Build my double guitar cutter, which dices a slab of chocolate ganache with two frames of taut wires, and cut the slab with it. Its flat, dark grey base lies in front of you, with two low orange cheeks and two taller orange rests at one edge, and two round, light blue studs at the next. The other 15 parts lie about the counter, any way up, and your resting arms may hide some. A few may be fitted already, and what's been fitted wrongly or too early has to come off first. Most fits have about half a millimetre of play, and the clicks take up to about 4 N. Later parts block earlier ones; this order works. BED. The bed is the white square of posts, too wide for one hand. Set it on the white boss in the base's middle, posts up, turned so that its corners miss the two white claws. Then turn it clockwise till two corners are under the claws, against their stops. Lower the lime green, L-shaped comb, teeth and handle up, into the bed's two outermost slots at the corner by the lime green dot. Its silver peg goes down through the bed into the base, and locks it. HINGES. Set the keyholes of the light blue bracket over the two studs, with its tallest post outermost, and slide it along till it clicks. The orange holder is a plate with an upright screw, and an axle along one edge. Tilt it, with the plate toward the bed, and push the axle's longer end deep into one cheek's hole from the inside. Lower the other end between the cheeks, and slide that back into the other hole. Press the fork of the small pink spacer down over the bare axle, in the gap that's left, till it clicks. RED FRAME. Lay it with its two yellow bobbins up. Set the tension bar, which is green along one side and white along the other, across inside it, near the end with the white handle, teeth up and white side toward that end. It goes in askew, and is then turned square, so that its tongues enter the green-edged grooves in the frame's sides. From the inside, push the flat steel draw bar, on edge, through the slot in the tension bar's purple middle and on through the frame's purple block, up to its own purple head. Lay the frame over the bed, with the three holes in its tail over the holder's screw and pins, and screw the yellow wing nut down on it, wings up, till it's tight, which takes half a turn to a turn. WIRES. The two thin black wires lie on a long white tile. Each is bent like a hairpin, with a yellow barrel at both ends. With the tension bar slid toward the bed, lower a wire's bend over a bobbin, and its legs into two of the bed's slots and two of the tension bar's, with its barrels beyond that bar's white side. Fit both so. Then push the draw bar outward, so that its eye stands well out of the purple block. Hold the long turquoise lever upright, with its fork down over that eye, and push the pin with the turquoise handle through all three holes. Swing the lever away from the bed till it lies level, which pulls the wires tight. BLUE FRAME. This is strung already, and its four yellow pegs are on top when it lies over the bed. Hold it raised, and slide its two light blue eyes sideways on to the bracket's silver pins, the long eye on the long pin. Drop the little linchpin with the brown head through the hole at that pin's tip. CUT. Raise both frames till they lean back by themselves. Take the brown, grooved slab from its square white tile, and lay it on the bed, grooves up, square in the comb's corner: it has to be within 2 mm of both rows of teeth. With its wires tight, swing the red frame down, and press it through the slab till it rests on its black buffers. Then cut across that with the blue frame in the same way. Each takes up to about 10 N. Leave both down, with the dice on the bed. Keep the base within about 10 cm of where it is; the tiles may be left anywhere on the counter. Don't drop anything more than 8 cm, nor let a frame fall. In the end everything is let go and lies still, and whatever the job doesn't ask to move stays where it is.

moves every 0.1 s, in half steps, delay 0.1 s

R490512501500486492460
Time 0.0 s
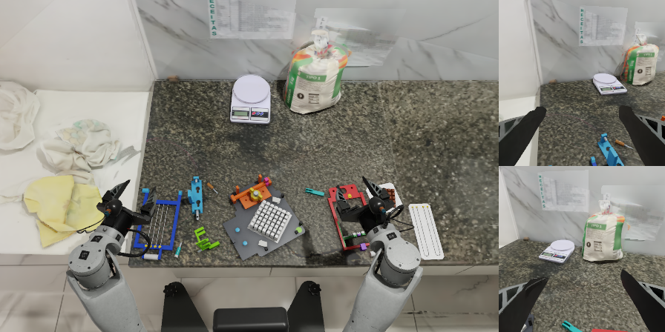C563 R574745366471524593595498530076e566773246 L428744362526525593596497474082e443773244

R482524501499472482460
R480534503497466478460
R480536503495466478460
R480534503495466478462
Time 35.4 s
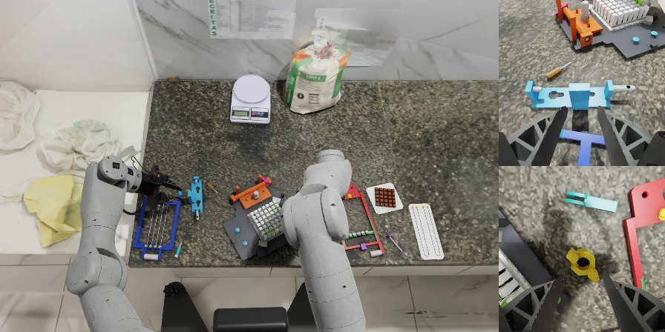C563 R559797366500600500600500495044e535678312 L449796377571570507510500401037e414735296

L548542501
L538534498
L520518499500500498474
L510510497500500498474
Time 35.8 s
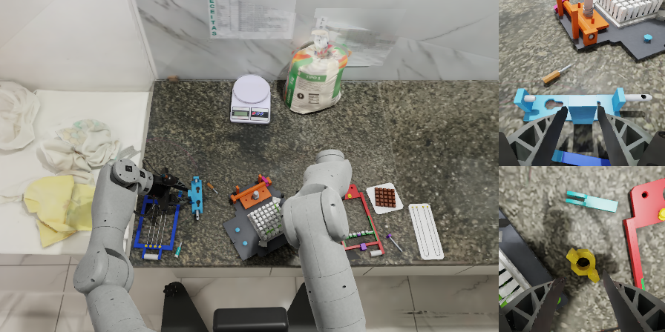C563 R559797366500600500600500495044e535678312 L456803377570571508511500401025e417737296

L504504498500500500485
L502502498500500500488
L500504498498500500488
L500504498498500500488
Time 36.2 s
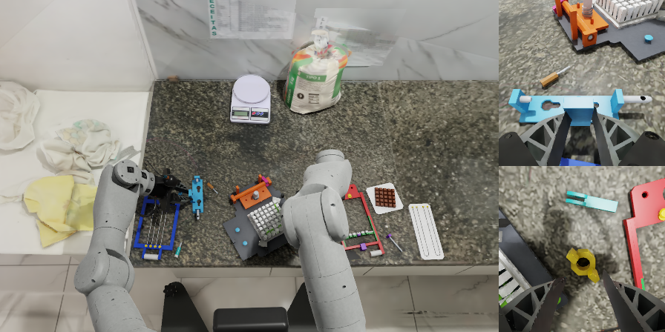C563 R559797366500600500600500495044e535678312 L456803377571570508511500401024e417737296

hold
hold
L506480494
L511456487500498500490
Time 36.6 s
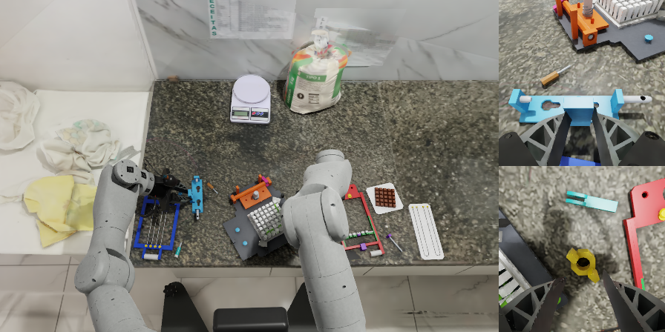C563 R559797366500600500600500495044e535678312 L457802376570571507511499401024e415737294

L526458472502492500490e439500448
L540480458502486500490e436506432
L541500443498490502490
L543500443500490500490
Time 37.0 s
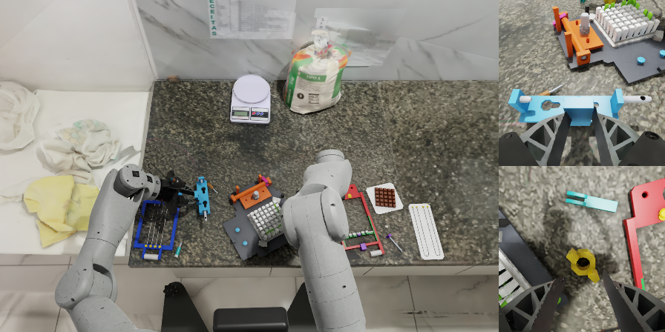C563 R559797366500600500600500495044e535678312 L464797370569571513519500402024e406739284

L547494449502486498490
L547496445500488500490
L547496445498488500490
L551492447500486498490
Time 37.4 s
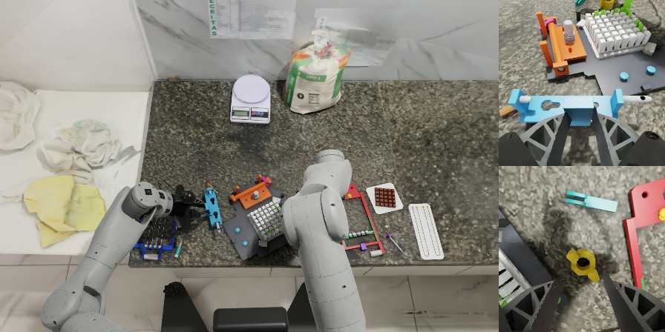C563 R559797366500600500600500495044e535678312 L474796360567571520529500404024e401741274

L549494449500488498490
L549496447500488500490
L551494447500486500490
L553494447500488498490
